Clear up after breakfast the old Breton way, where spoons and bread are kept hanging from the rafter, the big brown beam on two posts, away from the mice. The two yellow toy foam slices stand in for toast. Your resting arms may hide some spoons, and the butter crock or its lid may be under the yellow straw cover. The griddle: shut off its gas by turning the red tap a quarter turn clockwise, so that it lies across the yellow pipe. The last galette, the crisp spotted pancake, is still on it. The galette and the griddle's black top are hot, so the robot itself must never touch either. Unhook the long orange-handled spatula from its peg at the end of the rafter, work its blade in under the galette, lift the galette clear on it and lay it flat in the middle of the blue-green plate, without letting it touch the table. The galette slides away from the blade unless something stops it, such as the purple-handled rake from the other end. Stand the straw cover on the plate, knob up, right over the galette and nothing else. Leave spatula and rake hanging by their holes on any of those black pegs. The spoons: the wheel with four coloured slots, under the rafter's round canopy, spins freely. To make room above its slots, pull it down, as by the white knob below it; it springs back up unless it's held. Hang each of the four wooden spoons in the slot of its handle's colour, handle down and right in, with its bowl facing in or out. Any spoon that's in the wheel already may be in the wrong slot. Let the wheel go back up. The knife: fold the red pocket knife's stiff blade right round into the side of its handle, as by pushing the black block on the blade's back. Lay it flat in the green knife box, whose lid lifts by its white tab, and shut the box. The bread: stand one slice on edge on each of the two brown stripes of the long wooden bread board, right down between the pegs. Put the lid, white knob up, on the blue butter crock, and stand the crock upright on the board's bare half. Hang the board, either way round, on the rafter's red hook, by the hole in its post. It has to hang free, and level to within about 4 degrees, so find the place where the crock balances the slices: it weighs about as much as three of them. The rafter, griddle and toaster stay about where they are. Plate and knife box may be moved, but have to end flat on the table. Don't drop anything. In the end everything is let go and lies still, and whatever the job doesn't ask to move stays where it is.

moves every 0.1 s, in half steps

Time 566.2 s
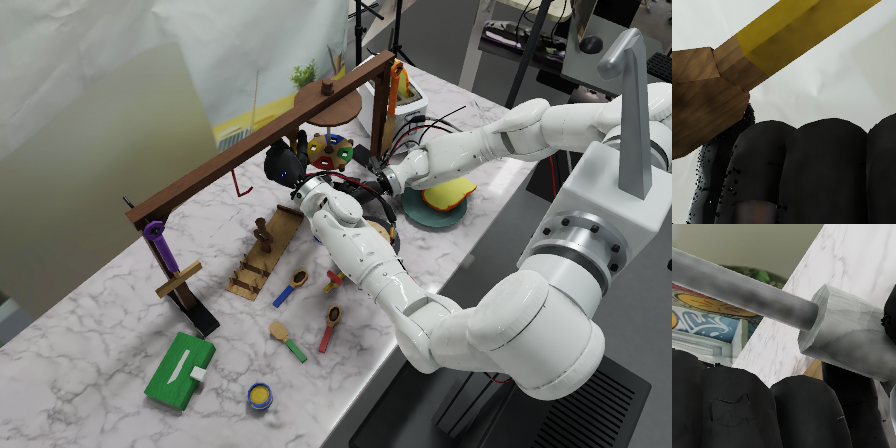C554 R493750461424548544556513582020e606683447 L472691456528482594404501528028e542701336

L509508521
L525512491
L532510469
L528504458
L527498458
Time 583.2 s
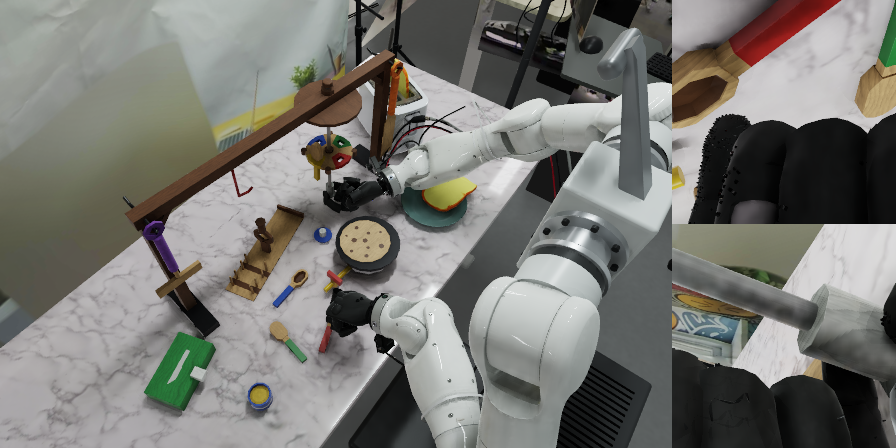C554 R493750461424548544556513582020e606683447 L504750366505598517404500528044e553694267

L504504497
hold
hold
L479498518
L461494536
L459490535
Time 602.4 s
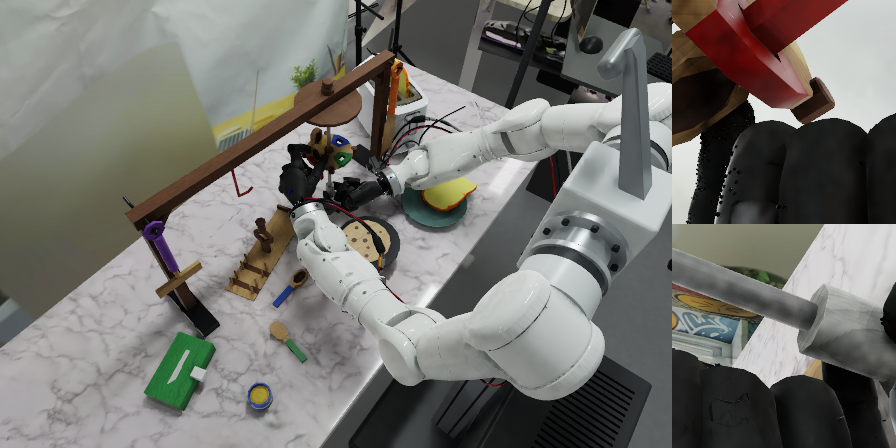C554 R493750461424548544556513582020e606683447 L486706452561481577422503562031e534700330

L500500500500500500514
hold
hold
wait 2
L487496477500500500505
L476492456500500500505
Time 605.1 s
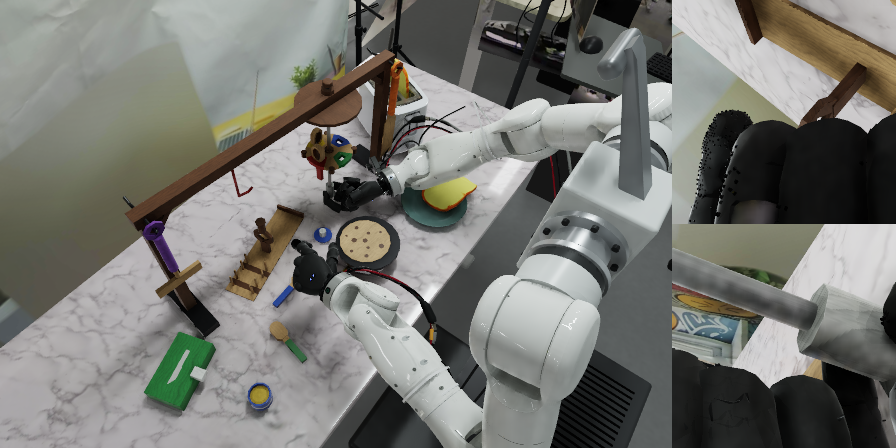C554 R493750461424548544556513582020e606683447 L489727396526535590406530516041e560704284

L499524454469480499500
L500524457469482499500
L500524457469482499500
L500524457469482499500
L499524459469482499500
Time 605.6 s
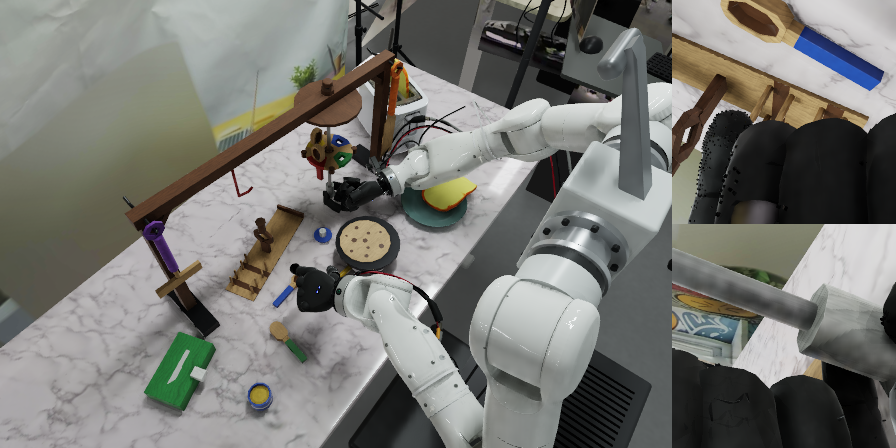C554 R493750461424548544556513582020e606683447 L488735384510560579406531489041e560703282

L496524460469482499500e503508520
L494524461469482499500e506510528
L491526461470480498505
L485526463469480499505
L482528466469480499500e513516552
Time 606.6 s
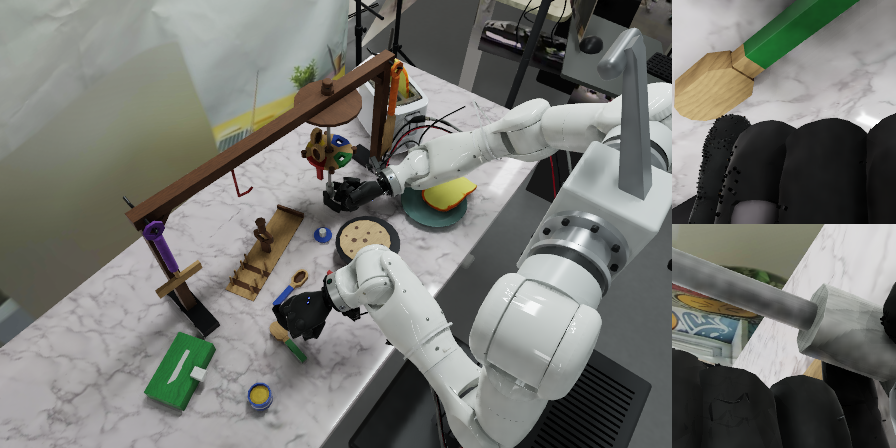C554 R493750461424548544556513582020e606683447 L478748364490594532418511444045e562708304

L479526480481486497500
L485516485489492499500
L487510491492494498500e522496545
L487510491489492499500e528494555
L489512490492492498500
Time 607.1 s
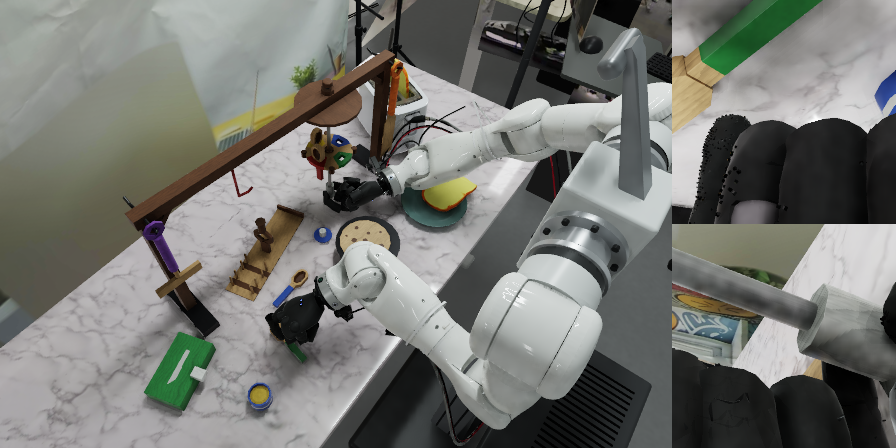C554 R493750461424548544556513582020e606683447 L474752361489597521423505437045e567707316

L489510490492494498500
L489508490491494500500e505496530
L489510494493496501500e506494532
L490512493494496499500
L493506492494496499500
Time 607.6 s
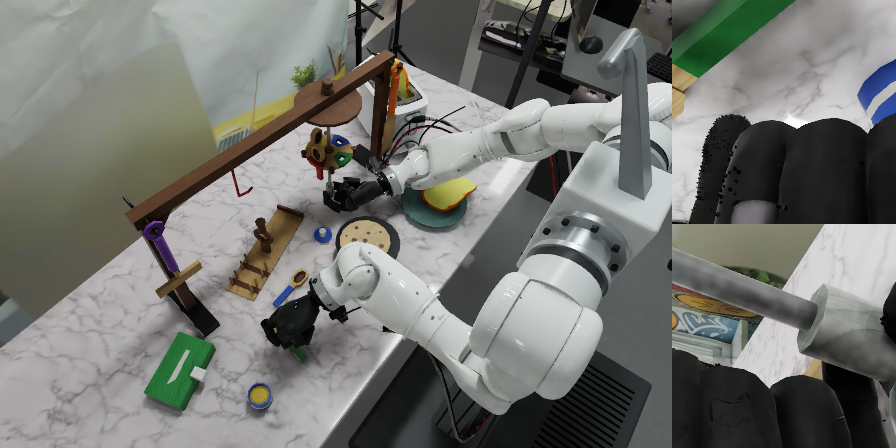C554 R493750461424548544556513582020e606683447 L472754358488598514425500434045e567706321

L496502498
hold
hold
hold
L479486514501496498500
L460472529501494498500
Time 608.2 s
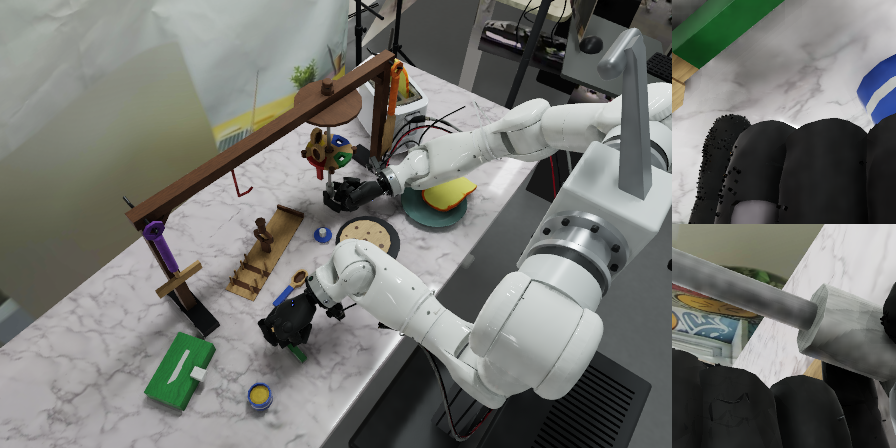C554 R493750461424548544556513582020e606683447 L469752360489599513427500432045e565706324

L461488527
L478518516
L494524503
L496520500
L497520501
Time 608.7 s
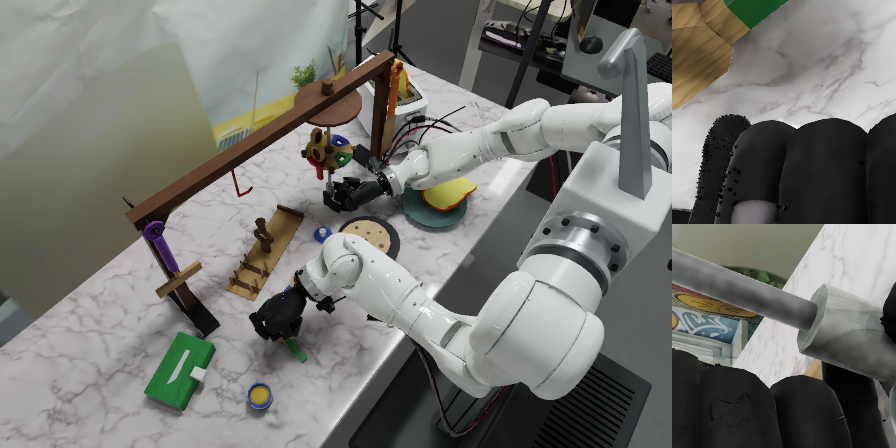C554 R493750461424548544556513582020e606683447 L465755363488598513428501431045e560705328

L498520499e503498511
L498516499e505496512
L500512500
L500512500500498500492
L499512502500498500492
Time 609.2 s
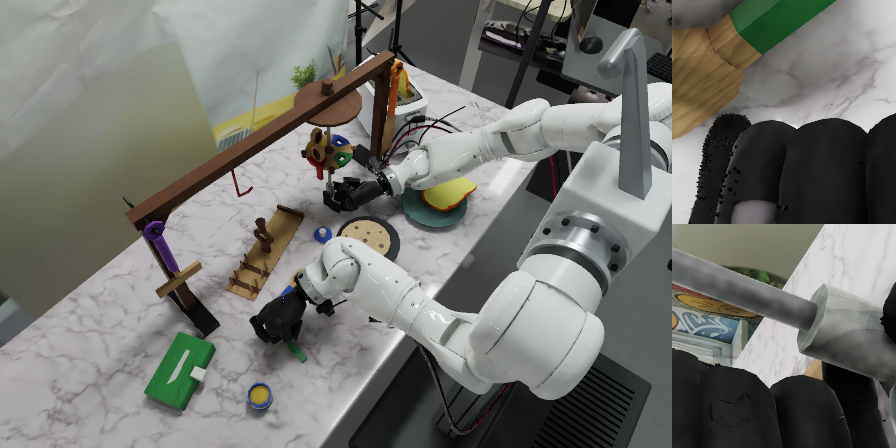C554 R493750461424548544556513582020e606683447 L465759363488598513428500431042e560705329

L500516500
L498510499500500500483
L501508498500502500483
L504508500501500498472e510498507
L505506498499500497476e509498509
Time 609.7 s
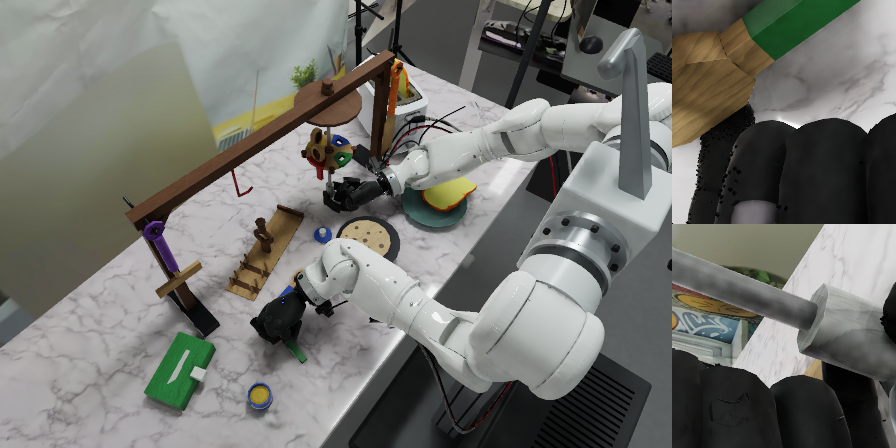C554 R493750461424548544556513582020e606683447 L464760363487598513428500431028e560705330

L505506498499500497476
L504506497499500497476
L504506497
L504506497
L504506497
L504506497
L503506499
L503506499
L504506497
L504506497
L504506497
L505474498
L504444500501502498490
L507432517513506505490
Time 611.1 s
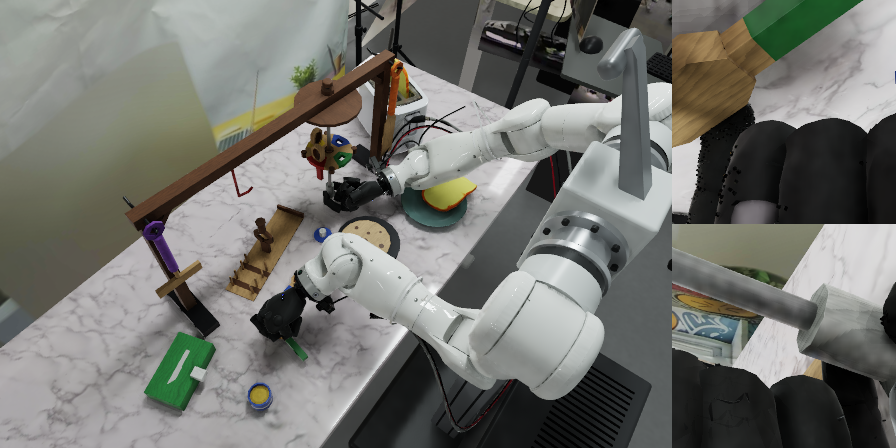C554 R493750461424548544556513582020e606683447 L465753363488598514427501432028e562705330

L514438530523510508490
L524450540529514509490
L524452544533514510490
L529454544535516511490e529506452
L527452543534516513490e526506450
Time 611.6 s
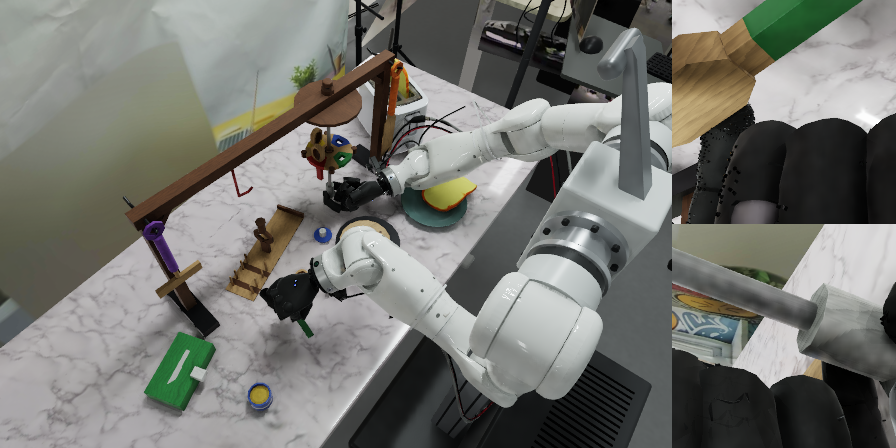C554 R493750461424548544556513582020e606683447 L471741374485589543419514443028e571705323

L528454542532516512490
L529454544533518510490
L527454543535518511490
L526454545535516511490
L528456546533516510490
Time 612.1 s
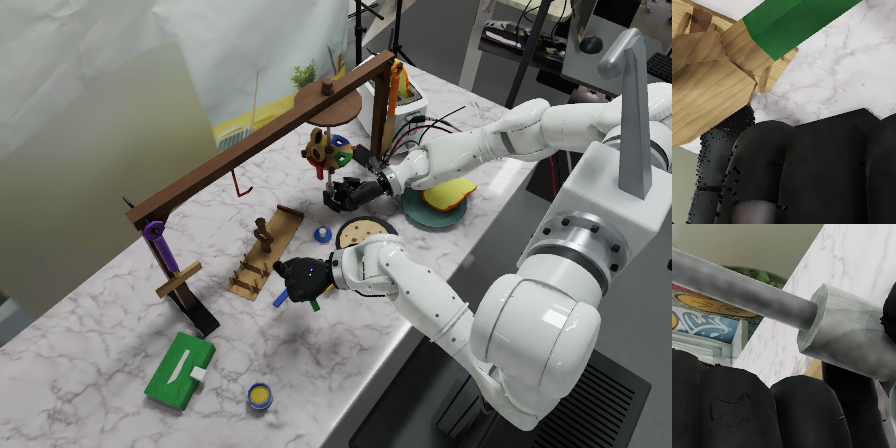C554 R493750461424548544556513582020e606683447 L478730387486570570410521461028e578705314

L529454549533516510490
L517472527520510506490
L508492506506502501490
hold
hold
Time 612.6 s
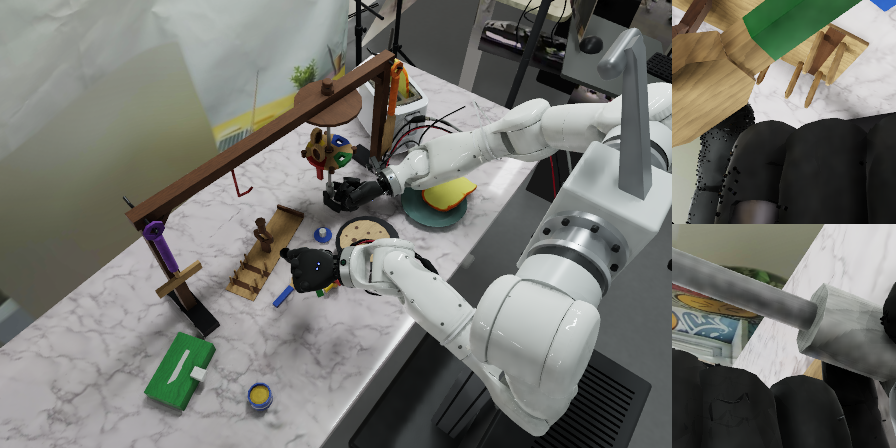C554 R493750461424548544556513582020e606683447 L481726391488561578407522469028e580704312

L500494509501502503490e496502498
L502480530508508506490e490504497
L507464560517514511490e478508495
L516448583524520515490e468510492
L525436599529526518490e457512491
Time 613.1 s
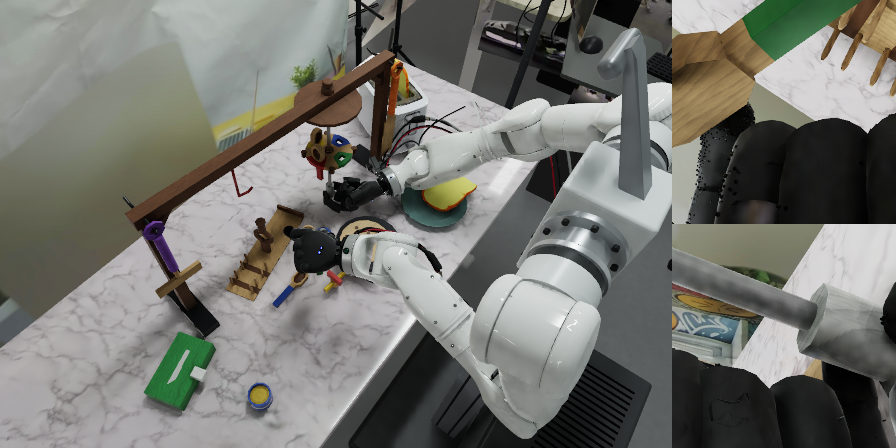C554 R493750461424548544556513582020e606683447 L483718404493548587403518482028e576706311

L533428605535526520490e450512492
L541428603537526519490e444512491
L548432593537526515490e439510491
L550438578536522510490e438508490
L546448563535518507490e438504490
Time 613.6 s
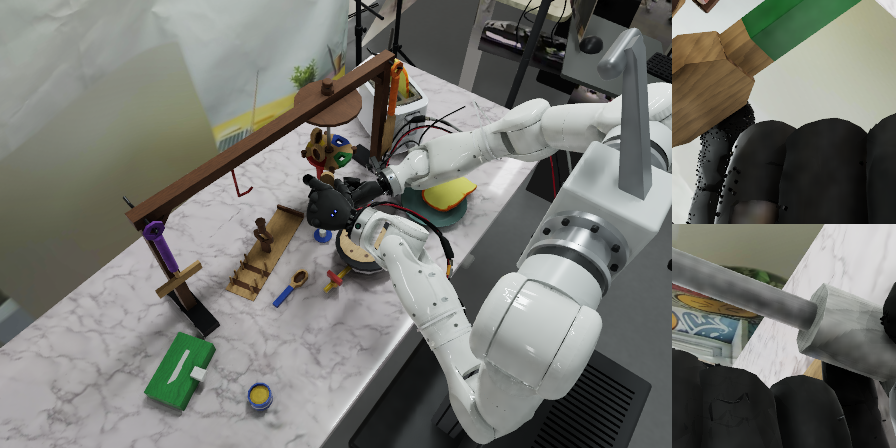C554 R493750461424548544556513582020e606683447 L494701427507516599401509506028e562708309

L540460548531516505490e440502489
L533476533526512502490e446500490
L523486521522508498490e452498493
L516494513515504497490e458496494
L508498506510502498490e469496495
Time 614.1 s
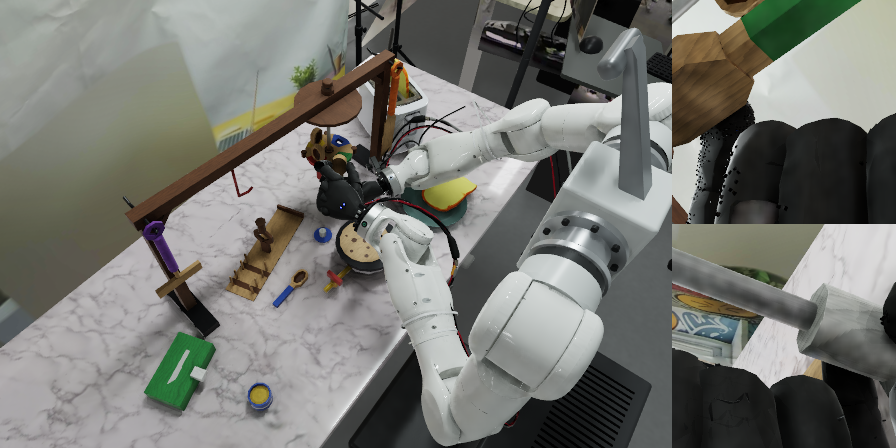C554 R493750461424548544556513582020e606683447 L500696433514495599401508514028e550708306

L504500505507502499490e481498497
Le491498500
hold
hold
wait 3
L509484525510504503490
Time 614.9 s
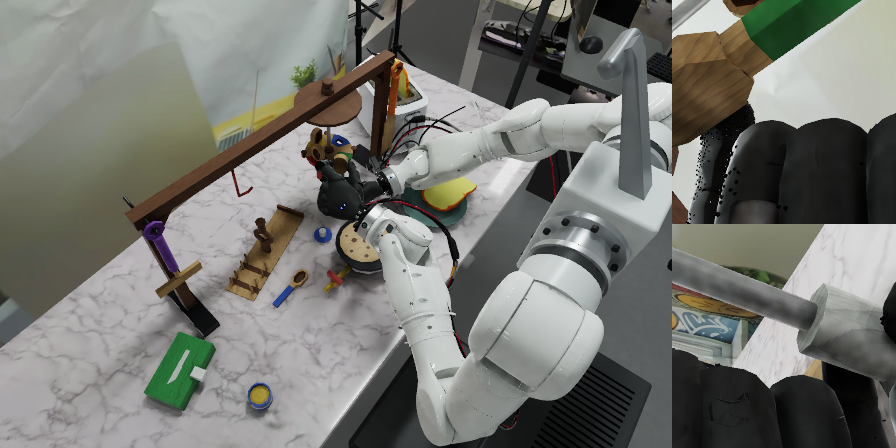C554 R493750461424548544556513582020e606683447 L500696434515492599401507516028e548707307

L520470549520508506490
L521470551518510505490
L492492537508506502490
L467508524
L450508510
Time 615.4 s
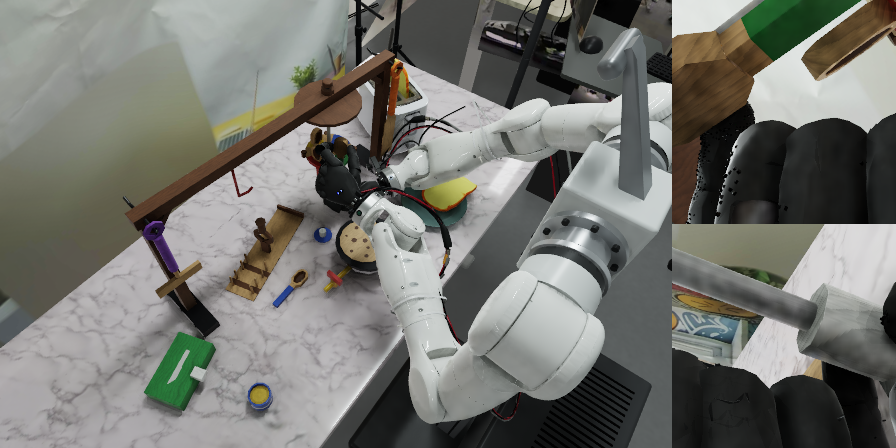C554 R493750461424548544556513582020e606683447 L499692443520483596402503521028e545707315

L445502501
L443498502
L444500507
L446500512
L447500515
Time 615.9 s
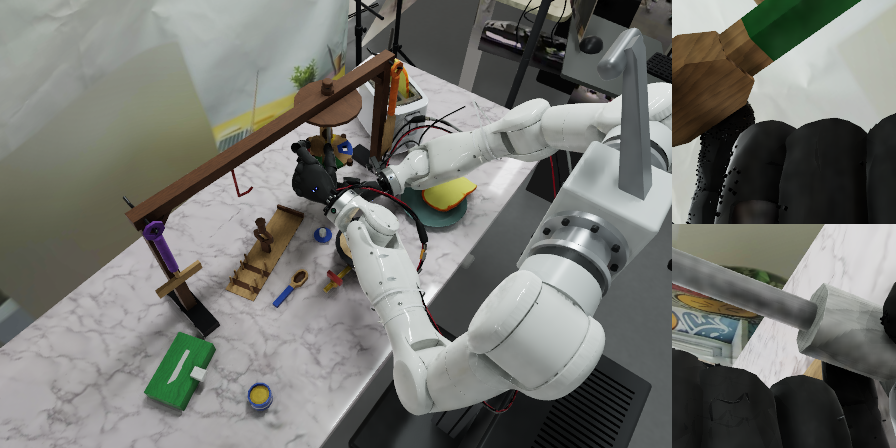C554 R493750461424548544556513582020e606683447 L486693445520483596402503521028e539705319

L452500522
L460498529
L473498526
L481498524
L486500522
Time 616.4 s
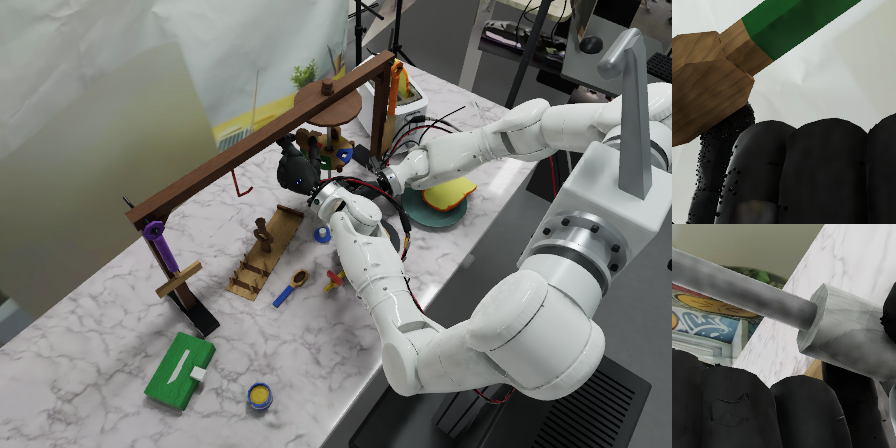C554 R493750461424548544556513582020e606683447 L478693451520483596402503521028e535702325

L487500520
L479490496
L473480474
L488480453502508492490
L513486446502516483490
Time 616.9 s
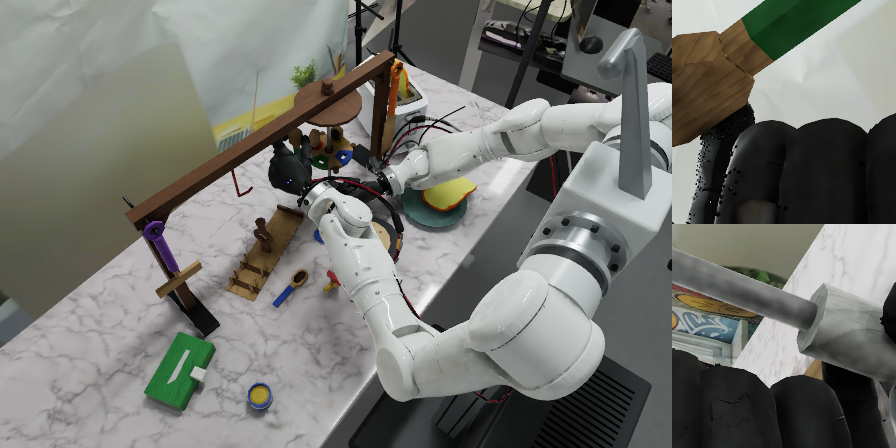C554 R493750461424548544556513582020e606683447 L475690447524481595404507525028e533702322

L531488441501520480490
L539482442502522479490
L531486458501516485490
L531486458501516485490
L540486449501522480490
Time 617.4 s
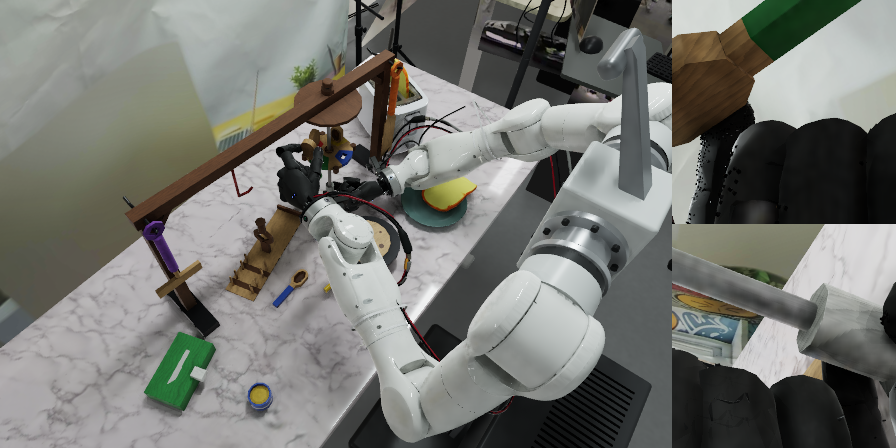C554 R493750461424548544556513582020e606683447 L484686434537475589412522543028e534704307

L529490457501516485490
L528488460501514485490
L533490459502516483490
L528490458500516487490
L517494475499508493490
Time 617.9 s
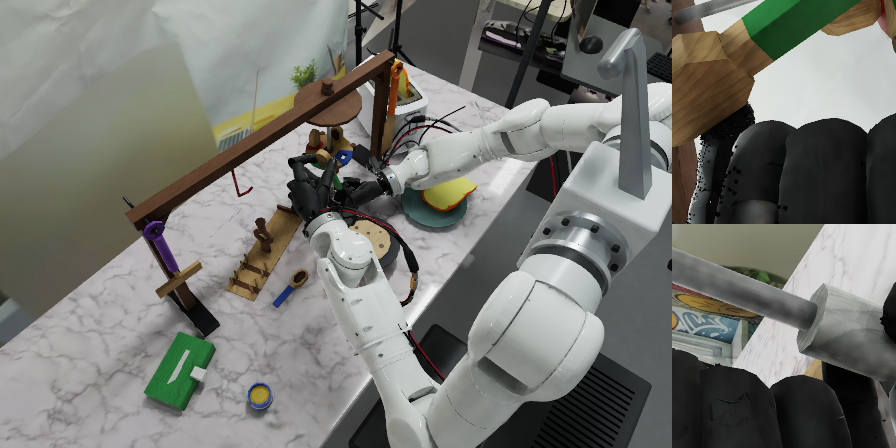C554 R493750461424548544556513582020e606683447 L491684425545469583423533554028e536704296

L513494480501506494490
L517496480500508491490
L514496478499508493490
L511496483501506494490
L509498487500506496490
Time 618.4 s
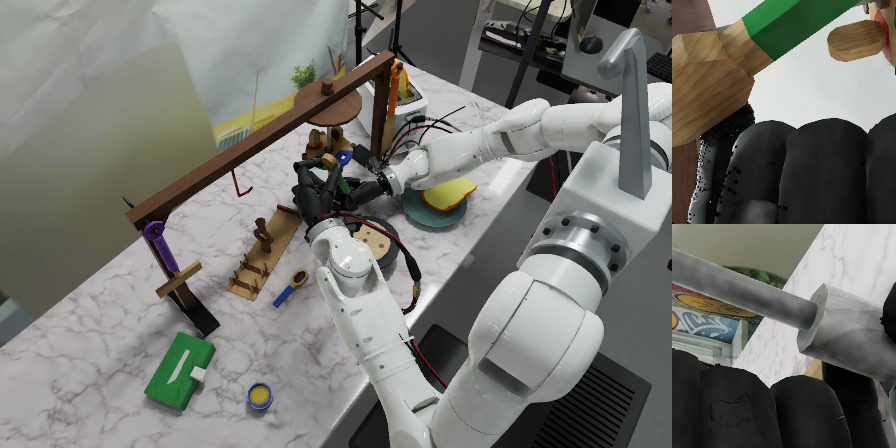C554 R493750461424548544556513582020e606683447 L495682421549465580428537559028e537703292

L511498488500506496490
L509496487500504496490
L509498487498504495490
L508500489498504495490
L504500493
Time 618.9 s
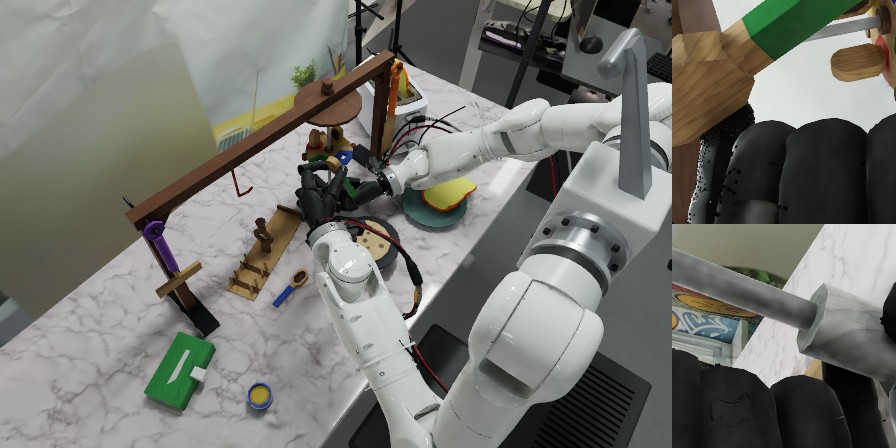C554 R493750461424548544556513582020e606683447 L497682418550464578432540562028e537702290

hold
hold
hold
L483508523505498496490
L466514548510494489490
L466514548510494489490
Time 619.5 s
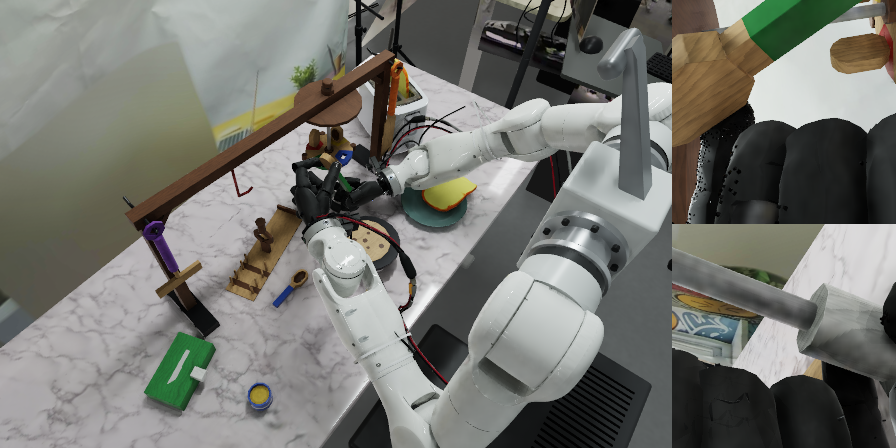C554 R493750461424548544556513582020e606683447 L493683423547458578433540562028e537704296

L468514549510496489490
L461516557511494488490
L467514550509494491490
L466514548509494491490
L465514549510494489490
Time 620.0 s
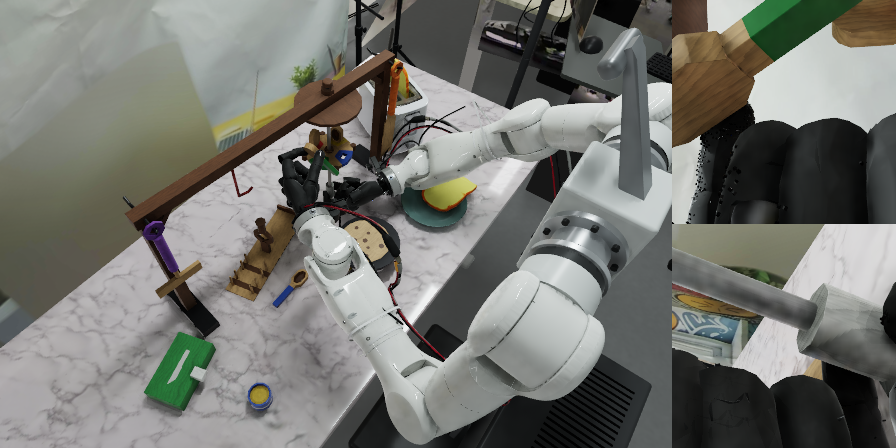C554 R493750461424548544556513582020e606683447 L484687435539448576433541562028e536705309

L469514547508496489490
L482508529505498494490
L485506524505498496490
L484506526505498496490
L485506524505498496490
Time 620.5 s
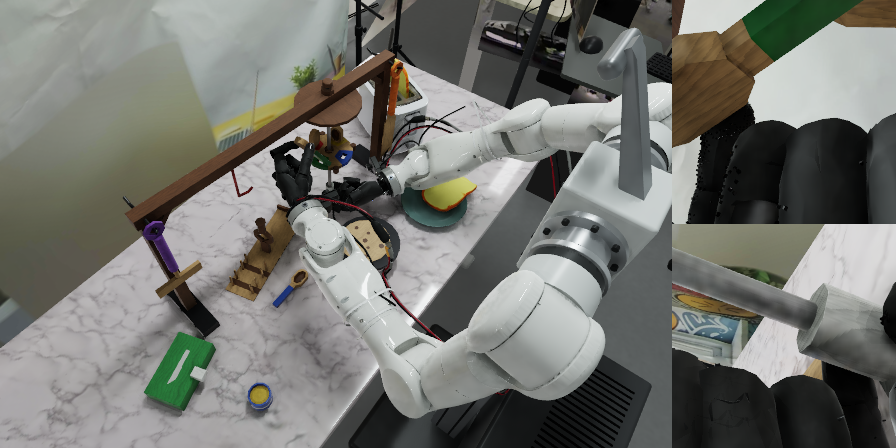C554 R493750461424548544556513582020e606683447 L479689442534442574434542563028e535704318

L487504520505498496490
L489502517
L490500515502498496490
L491500513
L493500514504498497490
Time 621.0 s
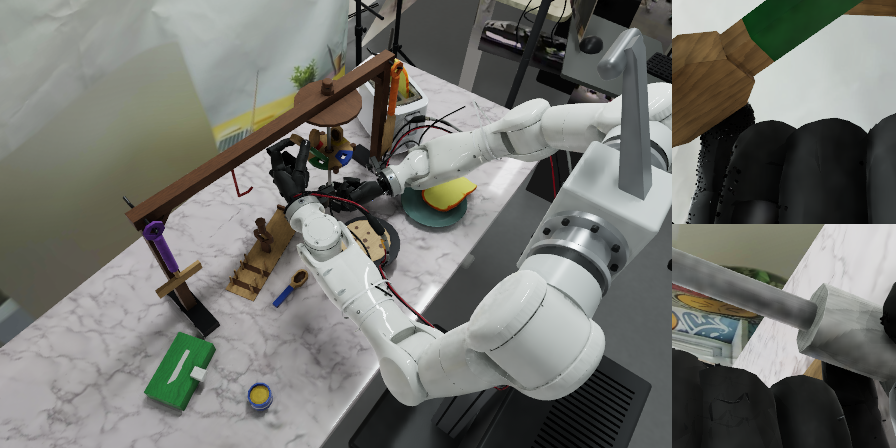C554 R493750461424548544556513582020e606683447 L477691446531440573434542563028e534703323

L491500513
L495500509
L498498504
hold
L501496503
hold
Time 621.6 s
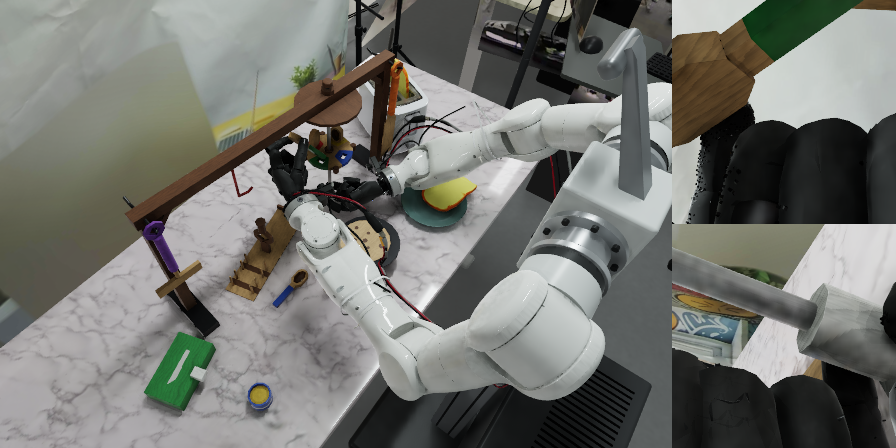C554 R493750461424548544556513582020e606683447 L476691447530439573434542563028e534702325

hold
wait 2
L498506499
L497512501
L497514501
L496512500
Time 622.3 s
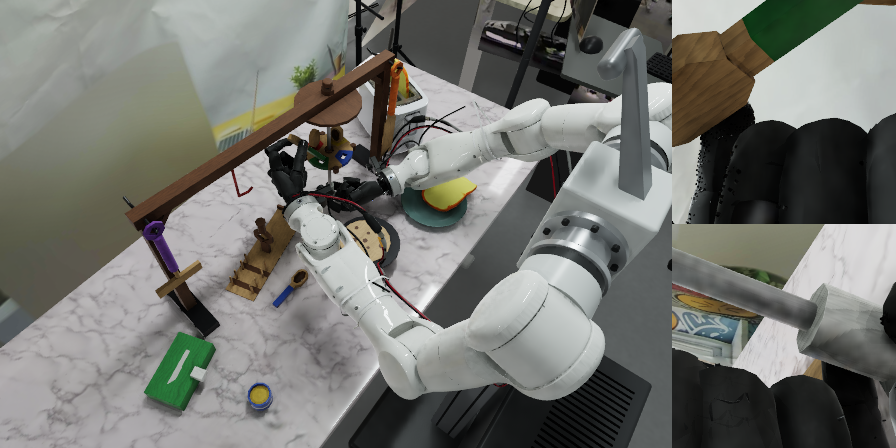C554 R493750461424548544556513582020e606683447 L475693447530439573434542563028e533702325

L492510498
L494506499
L491504500
L488504501500504500490
L488504501
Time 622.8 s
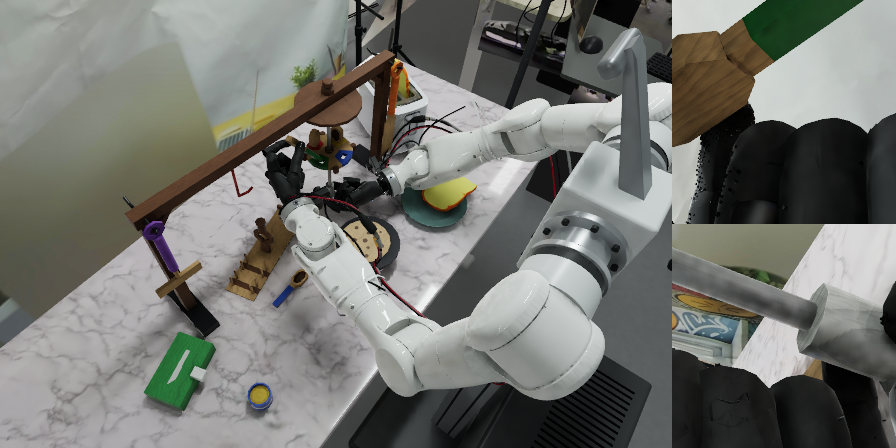C554 R493750461424548544556513582020e606683447 L474694448531438572435542564028e532701326

L497500501497500510490
L505498503494500520490
L504500502495500513490
L504500500494498511490
L508500502492498516490
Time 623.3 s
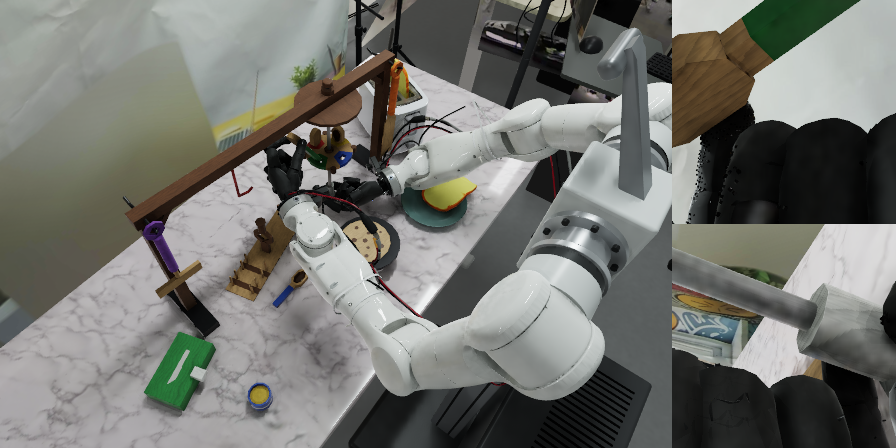C554 R493750461424548544556513582020e606683447 L475692448538445574431536562028e530700326

L512498502493498519490
L511498501493498519490
L506500501494498511490
L506500501494498511490
L509500500494498515490
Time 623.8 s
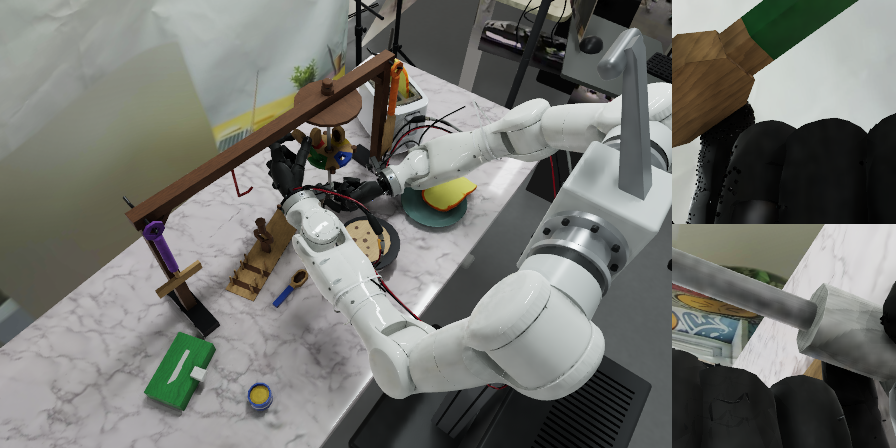C554 R493750461424548544556513582020e606683447 L477691449543454577425529560028e529700324

L511498501493498517490
L512498502493498517490
L506500501494498511490
L506502501494500511490
L511502501494502515490
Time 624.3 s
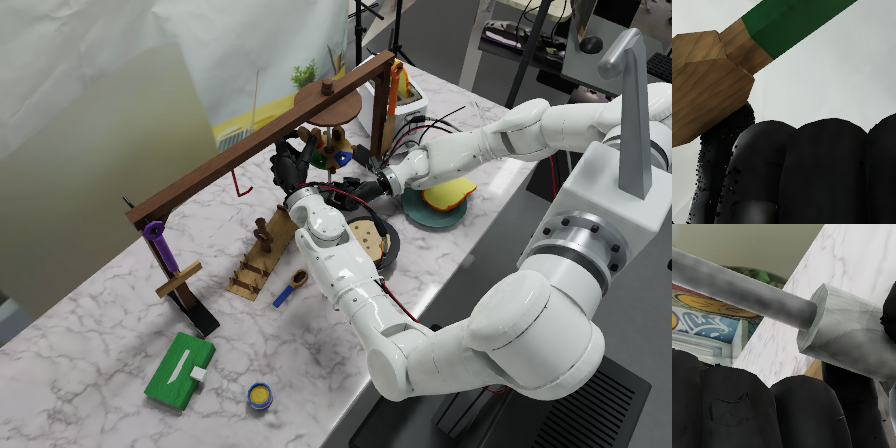C554 R493750461424548544556513582020e606683447 L480690450548463579422522558028e528700323

L512500502494502520490
L512500502494502520490
L512502504495502518490
L512502504495502518490
L512502504494502520490
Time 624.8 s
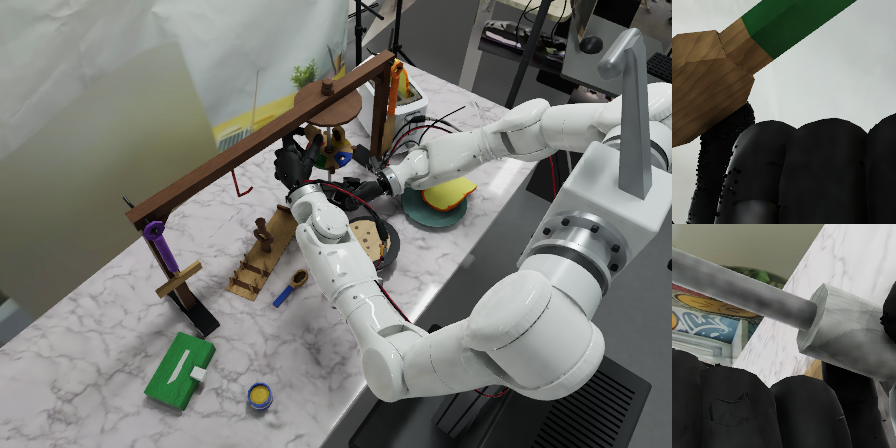C554 R493750461424548544556513582020e606683447 L483690451555475580420512559028e526699322

L512500502494502520490
L508506502497504514490
L505512503497506510490
L503516504495504509490
L502516501497502505490
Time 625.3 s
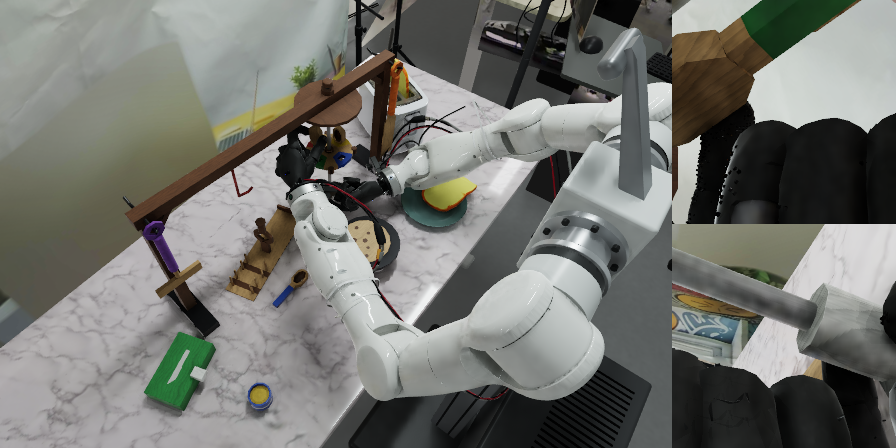C554 R493750461424548544556513582020e606683447 L485692452560482578421505561028e524698322

L500516500
L500518500
L500518500
L500518500
L500520500
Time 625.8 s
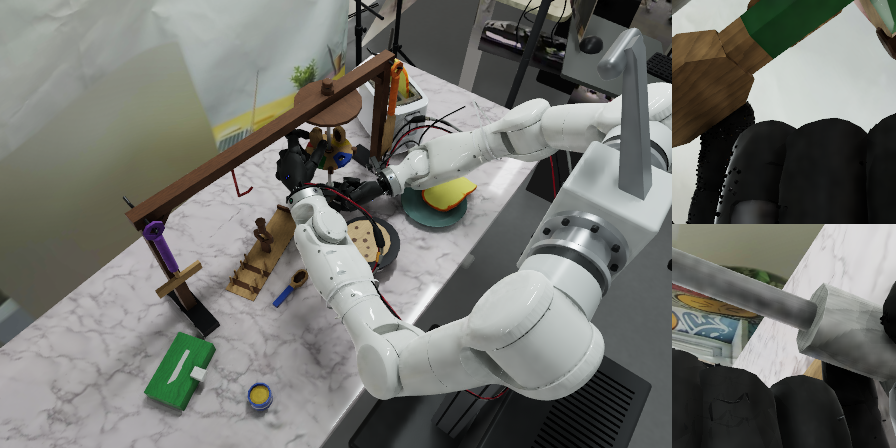C554 R493750461424548544556513582020e606683447 L485695452560483578421505561028e524698323

L500516500
L502514501
L502514501
L503518499
L503518499
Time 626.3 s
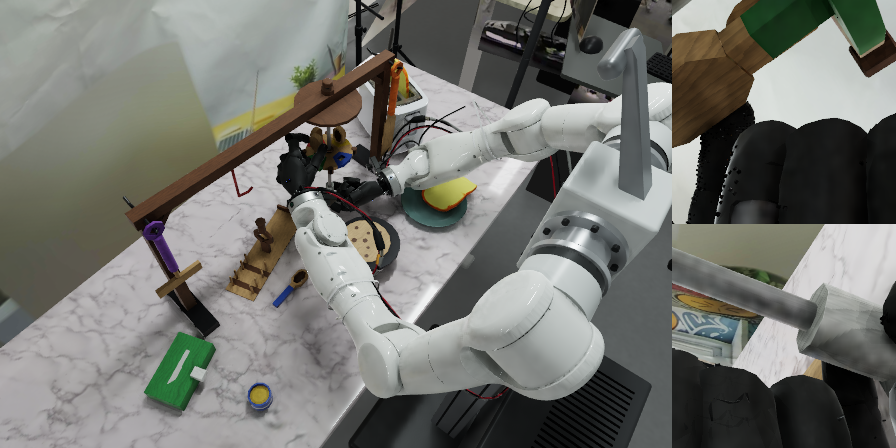C554 R493750461424548544556513582020e606683447 L485698452560483578421504561028e525698323

L502520501
L502520501
L502514501
L502512501
L502514501
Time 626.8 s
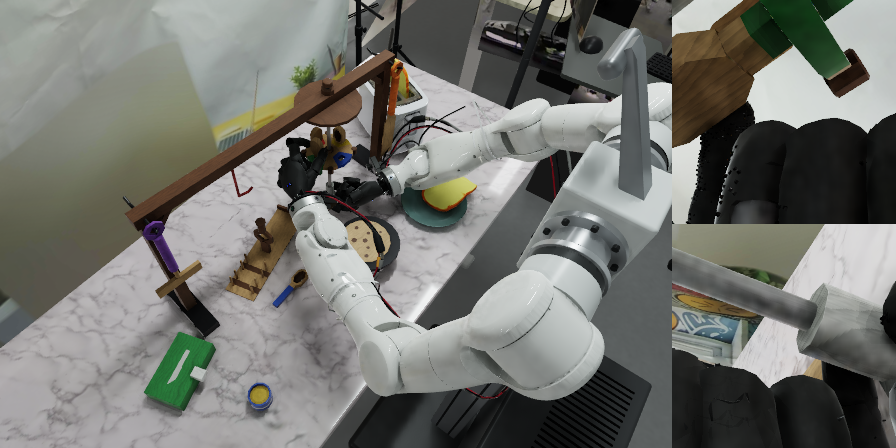C554 R493750461424548544556513582020e606683447 L486702452560483578421505561028e525698324

L503518499
L503518499
L502518501
L502518501
L502512501
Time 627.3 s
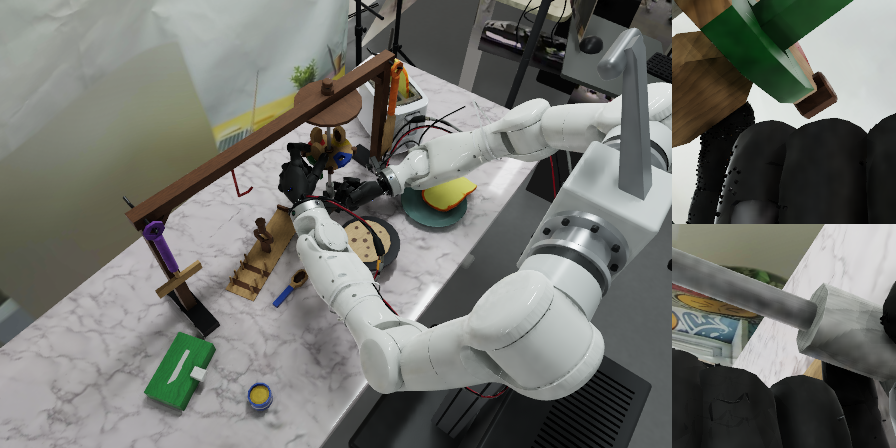C554 R493750461424548544556513582020e606683447 L486706452560483578421505561028e525698325

L502506501
hold
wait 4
L500500500500500500516
L500500500500500500516
L500500500500500500514
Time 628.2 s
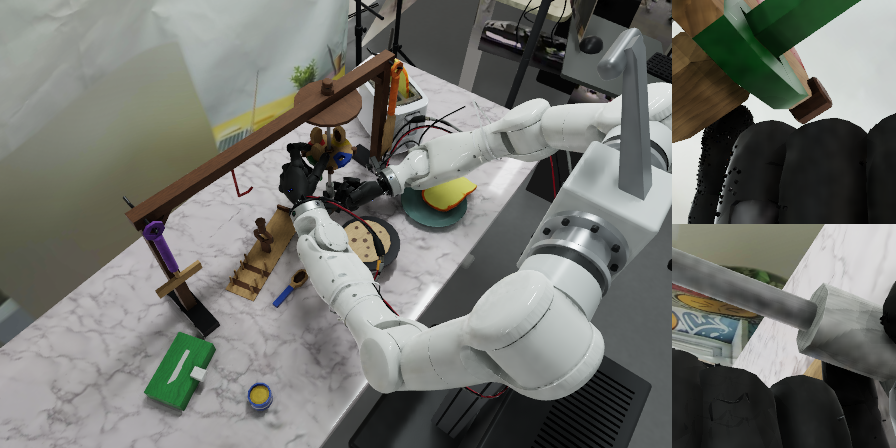C554 R493750461424548544556513582020e606683447 L486706452560483578421505561035e525698325

hold
hold
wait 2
L489496478500500500505
L476492456500500500505
L465496437496500503500
